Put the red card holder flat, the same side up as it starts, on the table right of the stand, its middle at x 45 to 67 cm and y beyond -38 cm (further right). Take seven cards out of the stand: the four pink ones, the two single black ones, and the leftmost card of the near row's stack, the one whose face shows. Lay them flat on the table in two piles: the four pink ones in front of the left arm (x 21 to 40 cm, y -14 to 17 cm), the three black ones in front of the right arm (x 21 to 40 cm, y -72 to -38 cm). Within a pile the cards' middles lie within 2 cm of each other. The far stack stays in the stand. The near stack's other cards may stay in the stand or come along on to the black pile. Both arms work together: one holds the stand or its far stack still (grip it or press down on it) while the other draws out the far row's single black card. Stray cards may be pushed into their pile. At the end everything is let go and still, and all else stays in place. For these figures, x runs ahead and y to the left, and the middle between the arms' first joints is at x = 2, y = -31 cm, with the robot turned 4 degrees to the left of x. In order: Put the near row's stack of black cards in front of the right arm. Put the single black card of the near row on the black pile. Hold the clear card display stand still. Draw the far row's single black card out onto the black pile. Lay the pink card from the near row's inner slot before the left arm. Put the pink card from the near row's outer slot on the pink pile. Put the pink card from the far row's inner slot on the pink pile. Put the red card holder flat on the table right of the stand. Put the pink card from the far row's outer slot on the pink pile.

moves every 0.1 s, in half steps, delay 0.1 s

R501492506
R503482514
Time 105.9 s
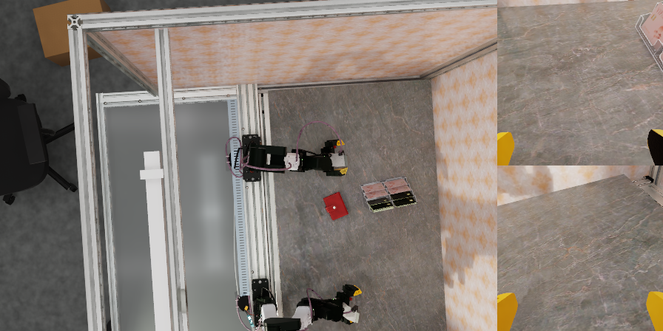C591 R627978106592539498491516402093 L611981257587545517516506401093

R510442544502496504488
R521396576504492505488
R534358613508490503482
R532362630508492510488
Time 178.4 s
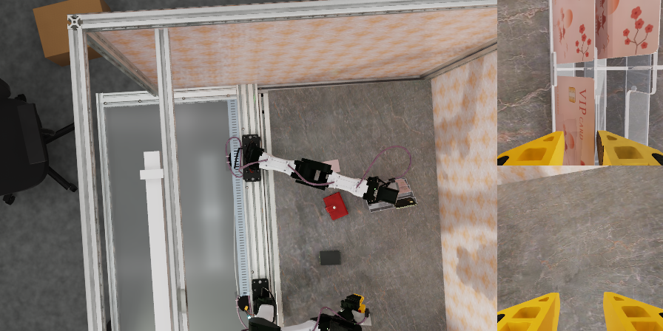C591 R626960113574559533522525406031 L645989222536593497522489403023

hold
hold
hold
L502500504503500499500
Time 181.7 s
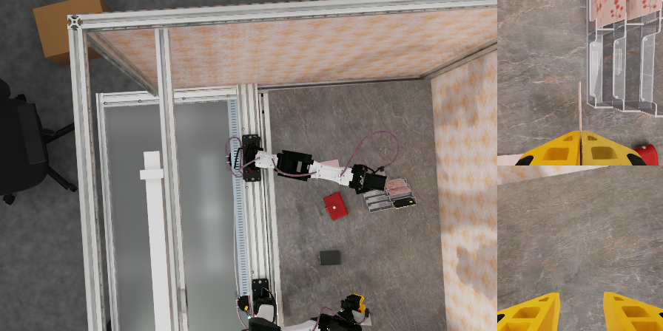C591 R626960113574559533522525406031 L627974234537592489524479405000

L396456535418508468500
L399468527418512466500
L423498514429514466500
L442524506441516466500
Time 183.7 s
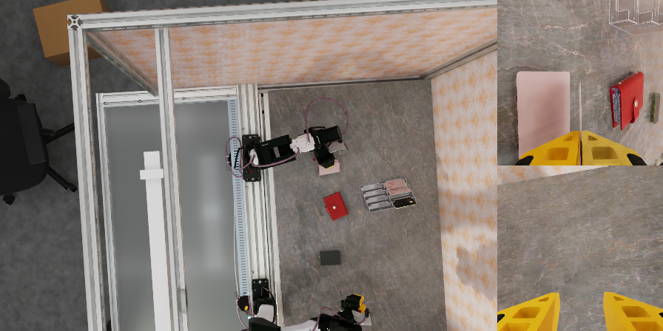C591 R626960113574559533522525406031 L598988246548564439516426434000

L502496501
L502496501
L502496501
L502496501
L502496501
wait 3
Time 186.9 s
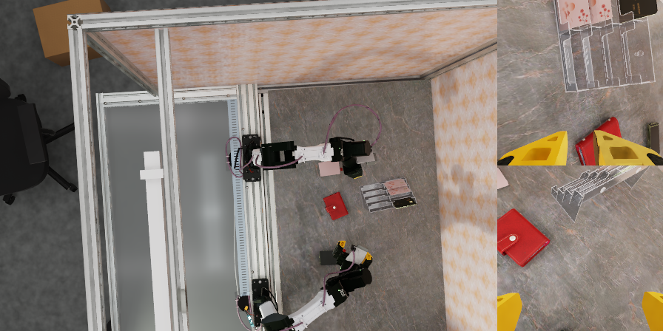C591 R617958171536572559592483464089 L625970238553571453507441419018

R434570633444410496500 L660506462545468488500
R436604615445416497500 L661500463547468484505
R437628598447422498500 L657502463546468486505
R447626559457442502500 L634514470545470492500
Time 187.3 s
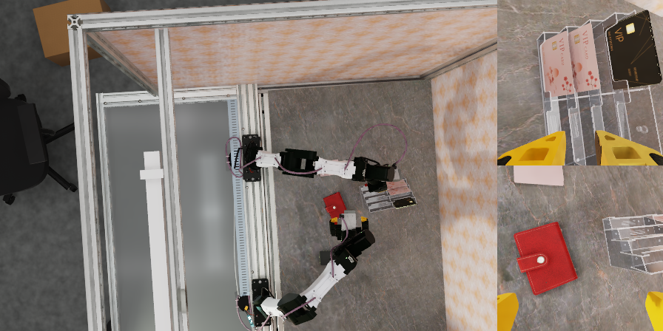C591 R612966198516583553596474512092 L652970227562573472508458410022

R459612531467458503500 L614526476543472496500
R470574503479476504500 L572536493536474503500
R480544495486486503500 L539542505527478505500
R483522494492492502500 L509540515520482510500
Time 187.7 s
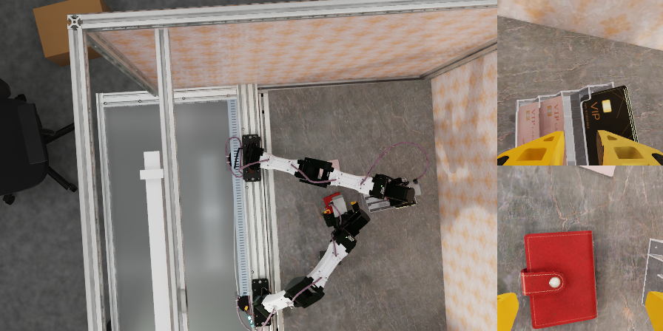C591 R608982205507590544591476534092 L672970219568572488512472405023

R483518494492494505500 L498532518514486508500
R482518496492496505500 L498522515511488505500
R482518496494496506500 L498518511508490503500
R482518496494496506500 L499518509508490503500
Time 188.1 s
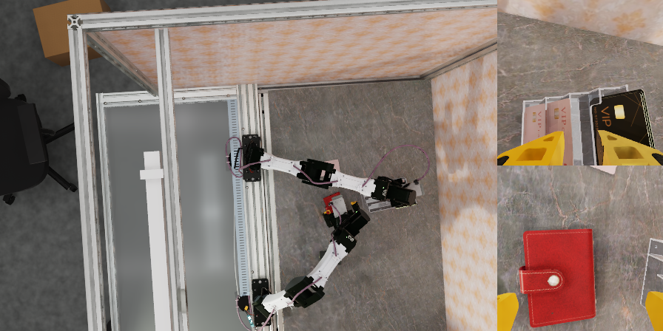C591 R608982205507590543590476536092 L672972220567574493515477404023

R482518496494496506500 L497518508505490503500
R482516496494496506500 L497518505505492503500
R482516496494498506500 L497516501502494504500
R485516493494498506500 L498510499
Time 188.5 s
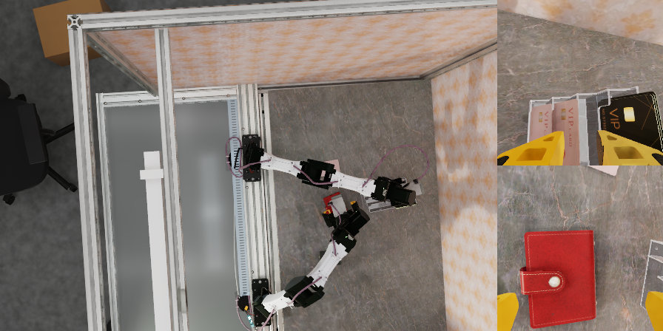C591 R608982205507590543590475536092 L672973221567574497518479404023

R488514493494500506500
R494510491495500504500 L503496499
R494506494 L503492499
R498502496 L503494499
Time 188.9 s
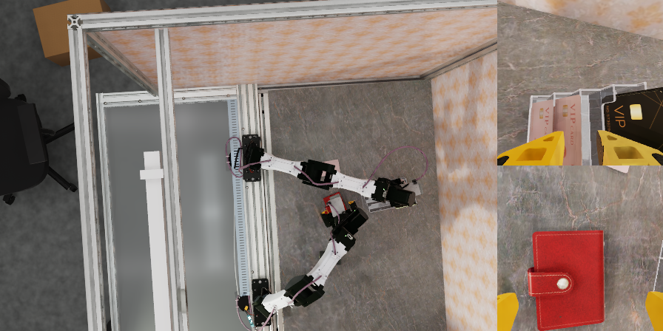C591 R606984204505591541590478538092 L672975221566575498520480404023

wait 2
R498500499495500504500 L502500501
R500500500490500508500 L503504502
R500504504478500517500 L505518503
R502504508468500525500 L508532503497500501500
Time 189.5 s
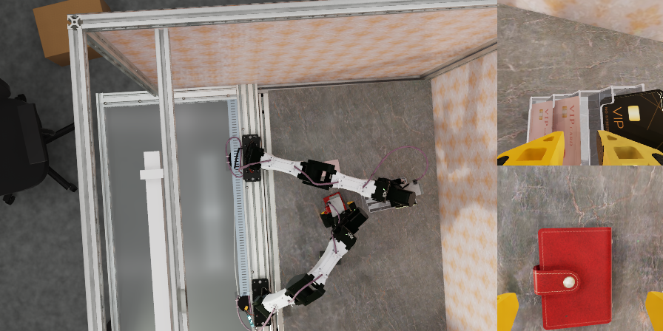C591 R605985204502592538591482538092 L672975221566575498520480404023

R496498502474500519500 L506532501
R483498485479500515500 L506526499
R476496471484502511500 L504514498
R491490485492502505500 L506508499
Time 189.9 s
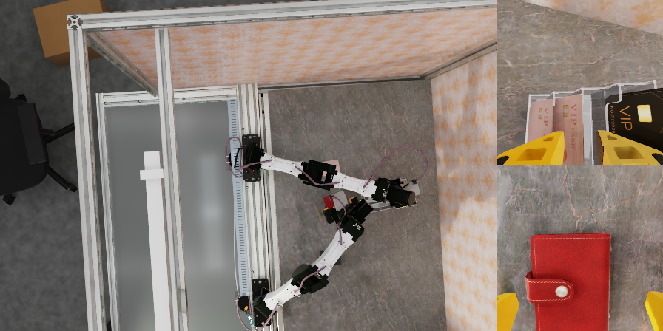C591 R606987206493596527591495540092 L672978221565576499521481404023

R499488497 L504508498
R503488502 L504510498
R505488503 L501510498
R503494502 L498510499
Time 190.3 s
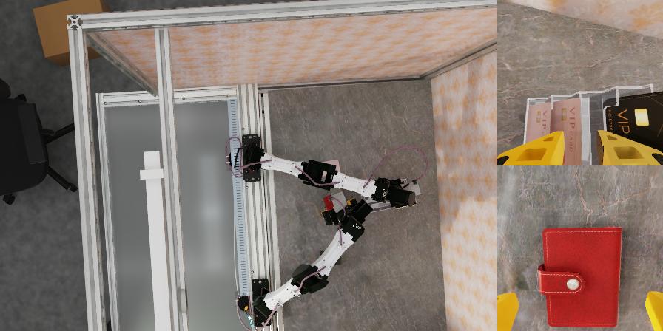C591 R605986205492596525591497540092 L673978221566575498521480404023

L500508500
hold
hold
hold
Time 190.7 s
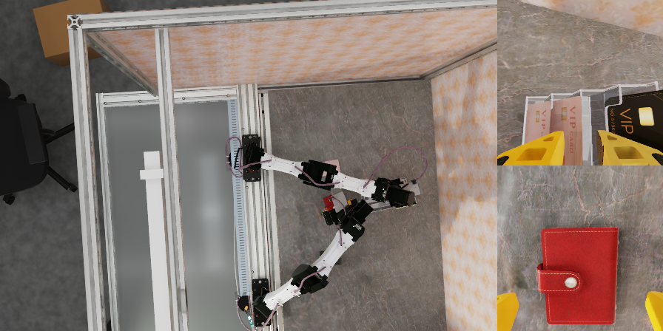C591 R606985205493596525592496540092 L673979221566575498520480404023

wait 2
R500504500 L500504504
R499508502 L501506506
R499524502 L500516507
R499540502 L502526508
R497560501499500502500 L500532507
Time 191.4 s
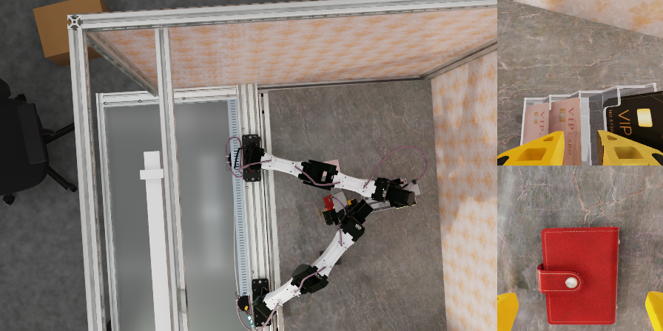C591 R605986204492597525592497540092 L673979221566575497520479404023

R501570503496500502500 L501530506
R503564507496500502500 L500518504
R503558507496500502500 L501508503
R505534508 L501504503
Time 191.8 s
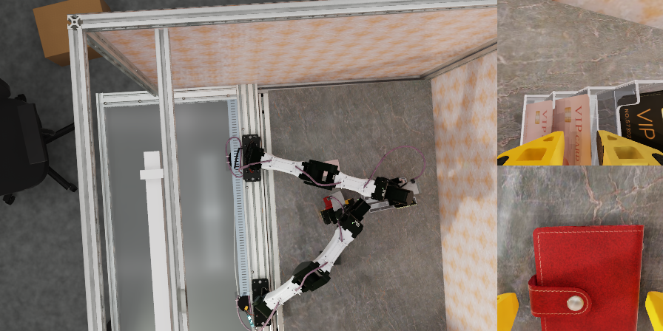C591 R605996204489597521592501539092 L673983221566575498521479404023

R506514509 L499504502
R506504509 L499504502
R506504509 L499504502
R506504509 L498504503
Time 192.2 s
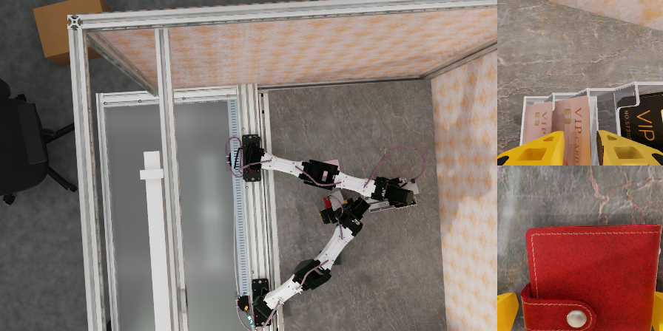C591 R604999204488597520592503539092 L673983221566575498521479404023

R506504509 L498504503
R505504508 L497504501
R504504505
hold
hold
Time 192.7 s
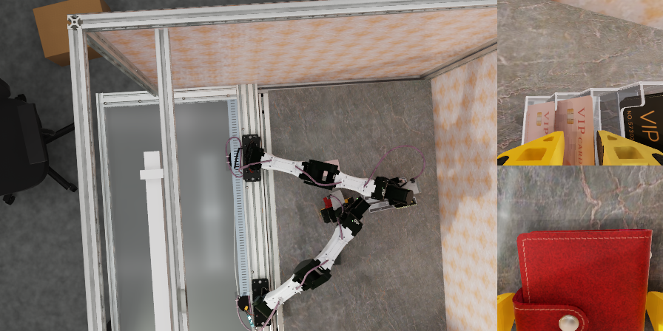C591 R605999205490597522592501539092 L673984222566575498521479404023

R498504499
hold
R498504499
R498504499
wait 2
R498504499
hold
L501500503503500499500
L501498506506502499500
L505494510509500496500
R498502499 L509490515513500494500
L507492519516500493500
L505492522519500495500
L499498521516500501500
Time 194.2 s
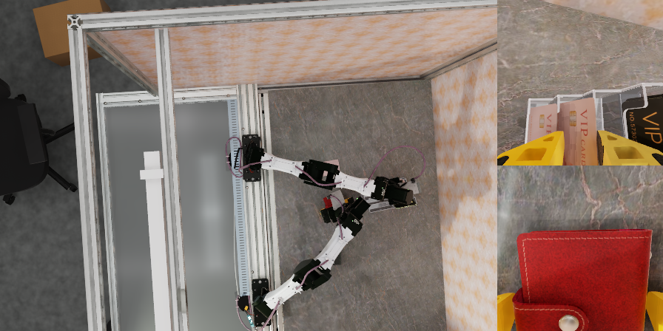C591 R605999205490597522592501539092 L673984222567575499520481404023

L490502520516500505500
L489502517513500506495
L491502515511498505495
L496496514510498504491
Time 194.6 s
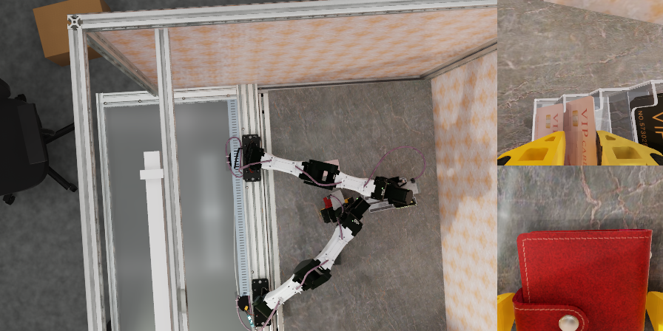C591 R605999205490597522592501539092 L673984223566575501519485403021

L497494512508498503494
R498502499499500502478 L498492511507498500485
R498502499499500502478 L500490512507498500488
R498502499499500502488 L502490508
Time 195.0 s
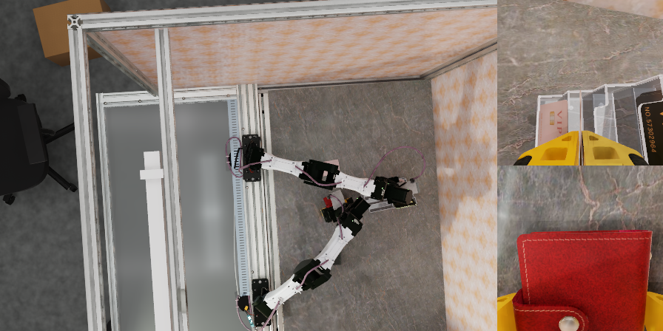C591 R605999205490597522592500539082 L672985224565576503519487403001

R498502499499500502489 L501490506
R498500499499500502489 L502480504
R498500499499500502489 L503472502500500496500
R498492499 L506440499497500489500
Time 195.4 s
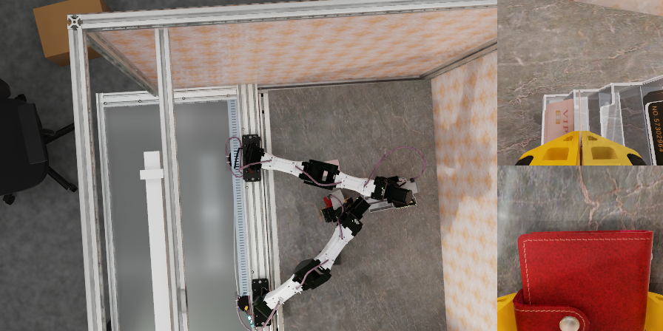C591 R605999205490597522592500539081 L672985225565576505520489403000

R498484499 L508408498494500482500
R499450497507500497490 L508388498494500480500
R502418497511502493490 L509368496494500475500
R514404478517512487490 L509370496493500477500
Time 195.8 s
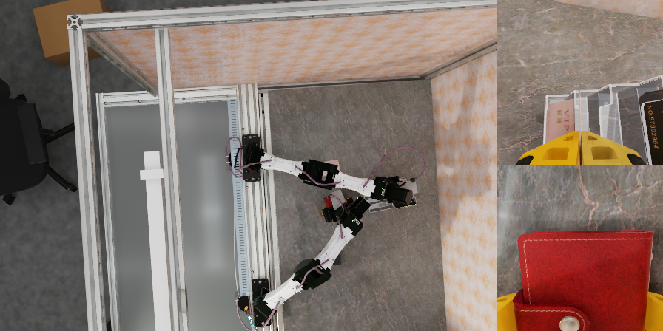C591 R605999205490597521592501539081 L672982225566575505520489403000

R528388459524522484490 L508386498494500480500
R559388428525544482490 L489390503489500484500
R598394410524562480490 L469386509485500486500
R622408390520578482490 L425392522473500486500
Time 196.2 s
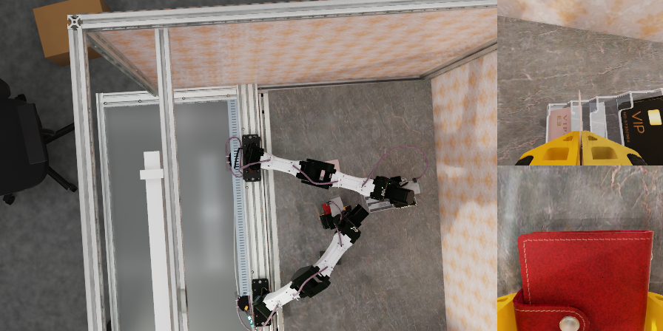C591 R605995195491597522596502529081 L671973225569573504519487403000

R627420378517584484490 L392406534462500486500
R617426375513584487490 L370426542451502484500
R613424375510584487490 L376430537444502477500
R611422373507584488490 L379434529439504474500
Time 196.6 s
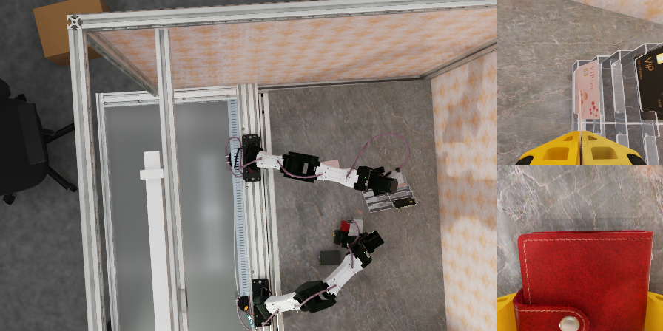C591 R621994174501597524599503487081 L650968234566575498522478405000

R611420369506586487490 L380434522437504473500
R612422365505586489490 L380442520437506473500
R615424364503586488490 L376450518437508473500
R603448375502578489490 L378484514439508474500
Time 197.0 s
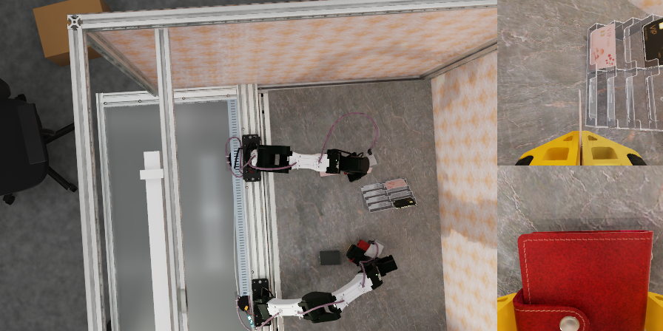C591 R636992152510597520585503447081 L625967243569571482524455414000

R583486384499570494490 L379514513442510476500
R550520418497550501490 L407546502451512477500
R535526447498534499490 L434562492459514475500
R531500472501520491490 L476552483472516473500
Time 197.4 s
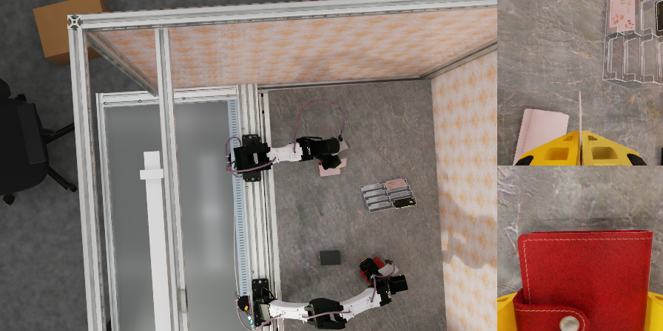C591 R646996136513598515563504422081 L603978250570564469527436428000

R530476486502512485490 L503542480482514472500
R530474490502510485490 L522510483488512469500
R528474489501508484490 L525486487493508470500
R528474489499506486490 L523466489493508472500
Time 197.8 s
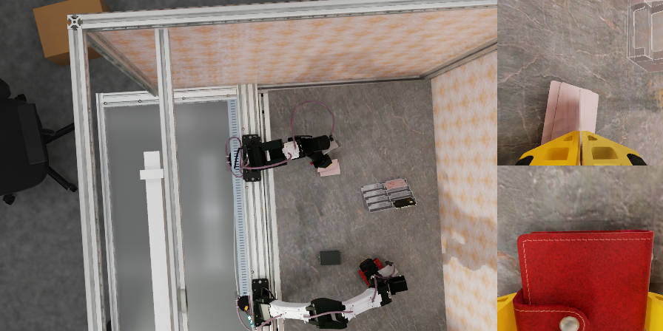C591 R646998135512598514560505420081 L598992249569562463525431433000

R522474488500504488490 L516466489492506479500
R519474488500504488490 L508474486491506485500
R519472488500504488490 L503480488491506488500
R519472488500504488490 L501482487490506489500
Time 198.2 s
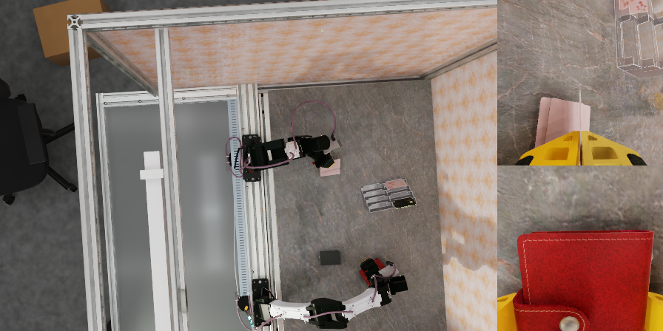C591 R647998135514598514559504419081 L601990249574556463520430432000

R514474490501504491490 L499484486491506492500
R510474492501502494490 L500486488493506493500
R507476497 L500490493494504494500
R504476500 L499492497
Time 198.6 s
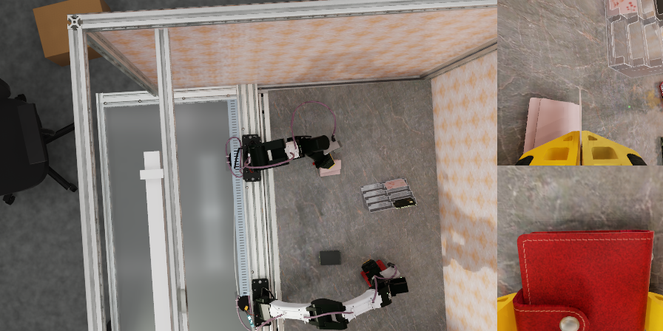C591 R649998133516598514557502418081 L602988248575553459516427434000

R503476502
R502478504
R502484504
R499494502
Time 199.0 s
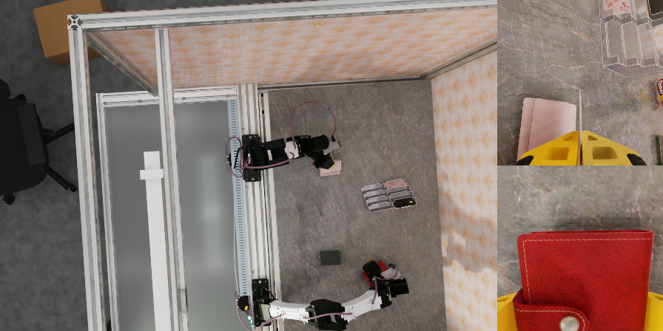C591 R650995133518597514557501418081 L601987247575551458514425435000

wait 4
R499506502 L500504500
R499508502 L501508498
R499518502 L501520498502502501500
R497526501 L501534498
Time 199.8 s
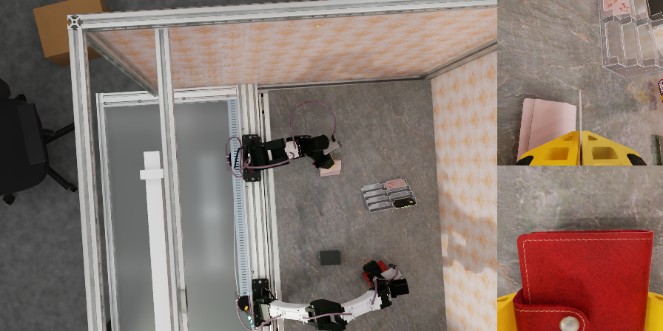C591 R650995133519597514557501418081 L602988248575551458514425435000

R497528501 L499532497
R500530500 L499522497
R502524501 L504504498503502495518
R503522502 L504500498503502495518
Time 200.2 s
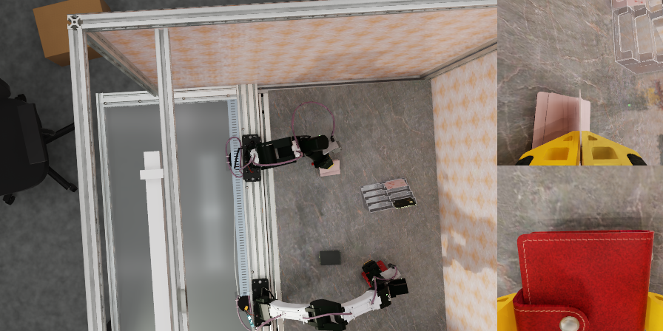C591 R649996133518597514557501418081 L601992247574552458516425435003

R502522501500500500514 L502500497502502497513
R500522500500500500512 L499502497
R499522502499500502509 L498498503
R497520501 L495492511
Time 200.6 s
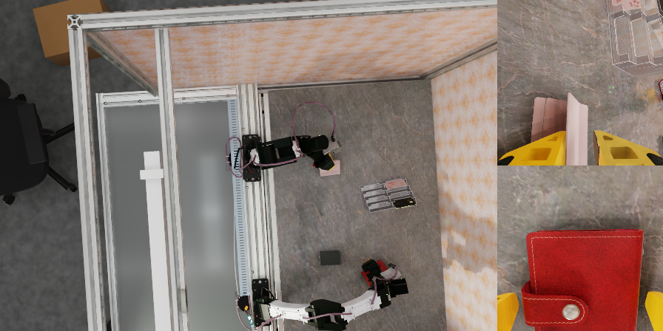C591 R650996133519597514557501418092 L602992248575551458514425435018

R500516500 L492472528
R499514502 L488452542
R496492500 L505426529506506499500
R494470499 L521416508508508503500
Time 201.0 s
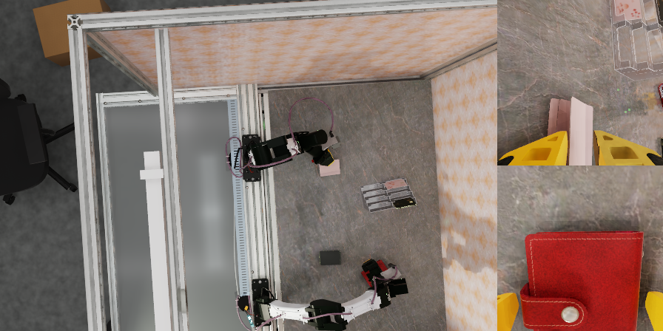C591 R650996133520597514557501418092 L600990252576551460516425435018

R479442492 L553434474515510509500
R471412487 L577458456523508516500
R457388478 L607488444531504522500
R448370470 L627512451541496525500
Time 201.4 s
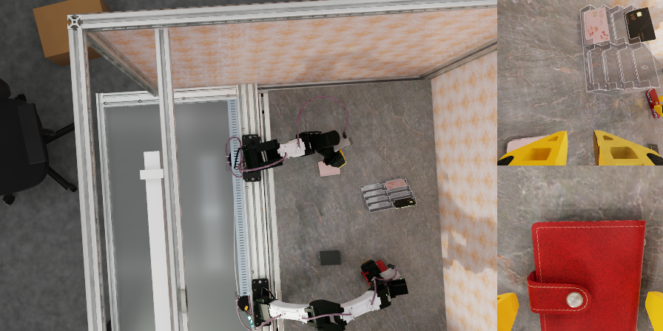C591 R648993133518597514557501418092 L612974249575552459509430429018

R448394470 L636524459545490526500
R451428472 L638522463549488523500
R461468483497498508500 L639518468553488521500
R468488487497498508500 L637518469555490522500
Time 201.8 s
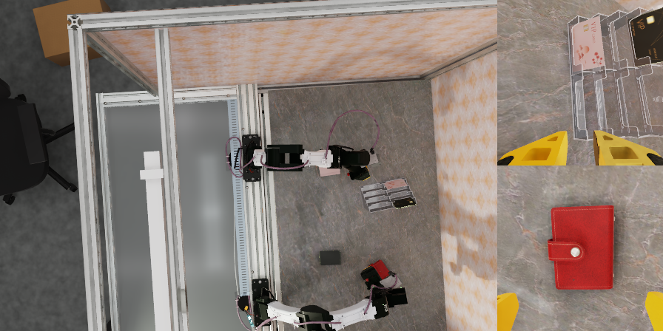C591 R644977130523596515556499417092 L637975238570564468513445417018

R476490490499498506500 L629522469555492525505
R482484491 L622526470555492525505
R485478493 L594534478550492526500
R485478493 L565542486545494526500
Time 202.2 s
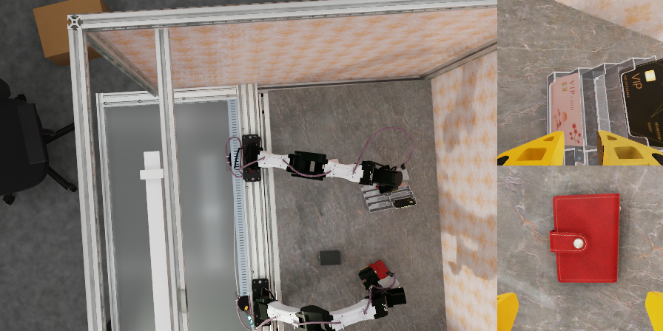C591 R642978129520597514557500417092 L664973229568571483515464408023

R488480493 L523548500535494527500
R491486495 L498548511529494522500
R495496497 L482540515521496520500
R497502501 L484528511515498514500
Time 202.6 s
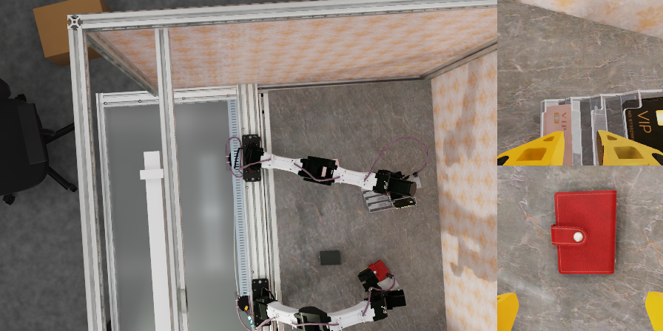C591 R641975128520597514557500418092 L672977227564576492518475405023

R499504502 L490516505514498508500
R501504503 L493512503511498505500
R501502503 L495510504511498505500
R501502503 L494510501510498506500
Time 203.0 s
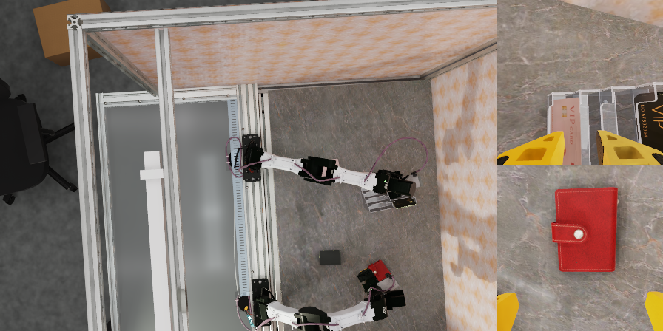C591 R640975128520597514557500418092 L671979228561579495519478404023

L496510500509500505500
R501504503 L496508500505500503500
R501502503 L494508501
L498506503
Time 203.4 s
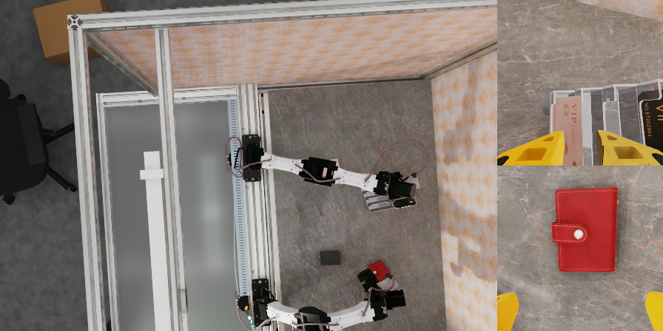C591 R640975128520597514557500418092 L671980228560580498520482404023

L498506503
L497506501
L497506501
L497506501
L497504501
L497504501
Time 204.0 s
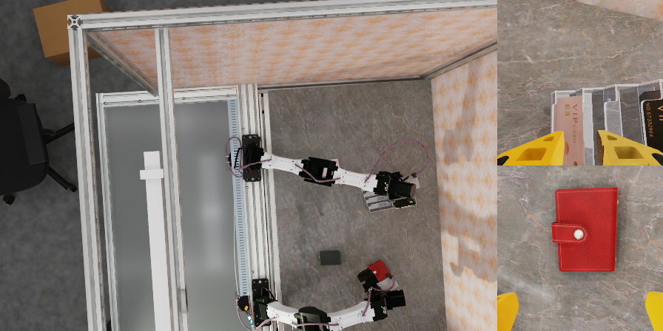C591 R640975128520597514557500418092 L670980228560580498520483404023

hold
hold
hold
L503496499
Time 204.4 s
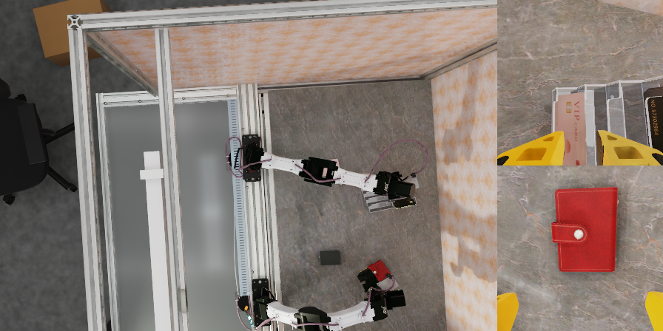C591 R640975128520597514557500418092 L670981228559580499520483404023

L503496499
L504500498
L506502499
L507516497
L508530498
L509544496
L508552498
L509542496
L511526497
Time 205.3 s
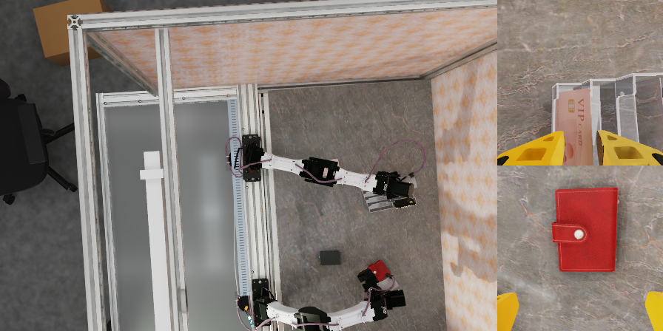C591 R640975128520597514557500418092 L670986228558581499521484403023

L514506497500500493500
L514502497500500493500
L511502497
L510500499
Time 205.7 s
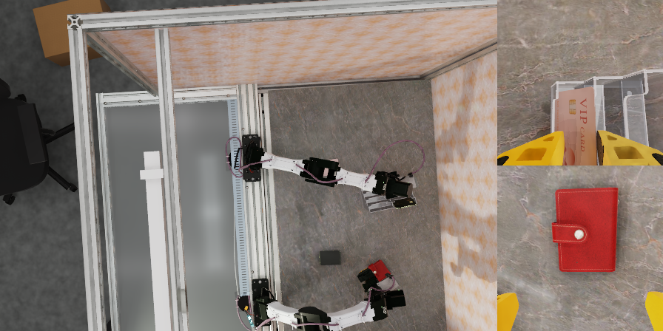C591 R640975128520597514557500418092 L670989228559581499520484403023

L508502498
L507502500
L506504499
L503504499
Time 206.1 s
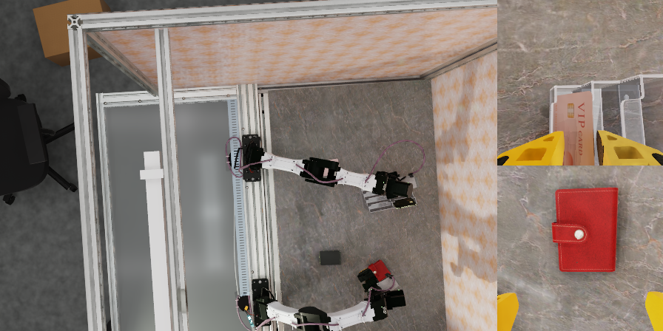C591 R640975128519597514557500418092 L670988228560580499520483404023

L502504501
L500504500
hold
hold
